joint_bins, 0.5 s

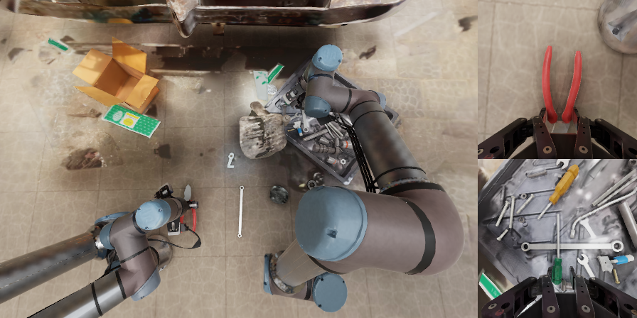R joints 84 -55 85 -125 -90 -100, 717 -273 60, 9 0 -100, -99 -7 -9, 34. L joints 28 -116 154 -128 -90 -68, 222 197 35, 0 0 -100, -12 99 0, 52. Camera 309 -42 814, 16 3 -99, 5 -100 -2

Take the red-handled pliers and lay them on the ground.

128 130 128 126 128 128 100 128 131 131 122 128 128 35
